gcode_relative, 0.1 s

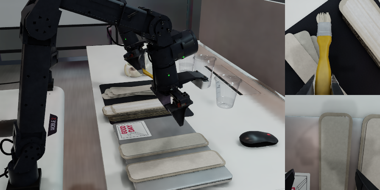R 375 -217 106, 24 2 -97, 9 -100 0, 81. L 365 141 112, 34 -18 -92, -54 -84 -3, 22. Camera 143 -899 475, 19 90 -40, 98 -21 0

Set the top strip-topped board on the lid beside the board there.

T1 G91 G1 X0.0 Y0.0 Z0.0 A0.0 B0.0 C0.0 S80.3
T2 G91 G1 X-4.1 Y12.9 Z-5.3 A-1.0 B-2.3 C2.3 S0.0
